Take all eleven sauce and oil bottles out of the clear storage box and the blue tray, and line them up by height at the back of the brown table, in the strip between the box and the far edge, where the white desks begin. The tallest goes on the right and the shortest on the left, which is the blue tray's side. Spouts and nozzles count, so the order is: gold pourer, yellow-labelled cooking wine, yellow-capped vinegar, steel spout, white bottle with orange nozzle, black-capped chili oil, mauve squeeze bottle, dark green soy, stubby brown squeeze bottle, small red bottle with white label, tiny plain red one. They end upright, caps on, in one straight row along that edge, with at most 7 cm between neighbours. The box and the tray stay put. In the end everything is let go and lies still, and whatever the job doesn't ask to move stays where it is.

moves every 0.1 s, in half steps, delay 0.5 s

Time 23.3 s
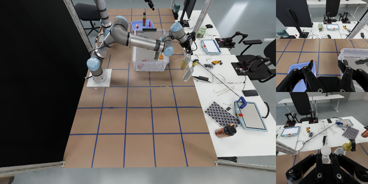C560 R628683454569571489484500401026 L550666636564577501501500400088

R505502497
R504498495
R502498496
R500498497
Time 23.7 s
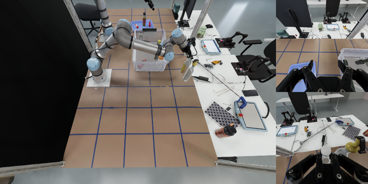C560 R631690452569571488484500401026 L550666636564577501501500400088

hold
hold
hold
R500506500
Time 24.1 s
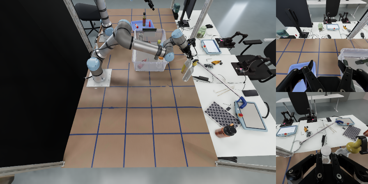C560 R631691452570571488484500401026 L550666636564577501501500400088

R500512500
R500520500
R498526501
R498526501
R498524501
R498518501
R498512501
R498508501
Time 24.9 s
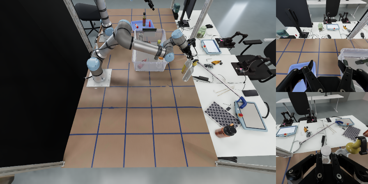C560 R632691452570570488483500401026 L550666636564577501501500400088

R498506501
R500506500
R501504502
hold
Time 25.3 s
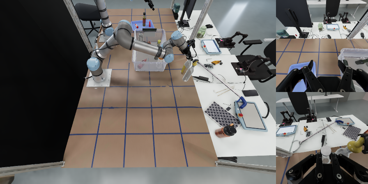C560 R632694452570570488483500401026 L550666636564577501501500400088

hold
R498502501501500502519
R498502501501500502519
R498502501501500502519
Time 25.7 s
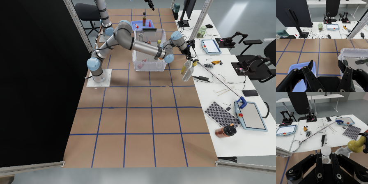C560 R632694452570570488483500401026 L550666636564577501501500400088

R498502501501500502519
R500500500500500500515
hold
hold
hold
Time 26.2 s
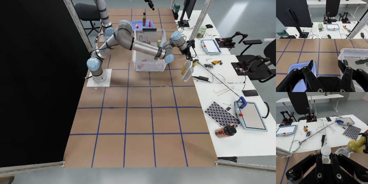C560 R632695452570571488483500401028 L550666636564577501501500400088

hold
R491488501500500500522
R481478504500500500522
R456454507500500500522
R432426512500500500522
R398418533500498500509
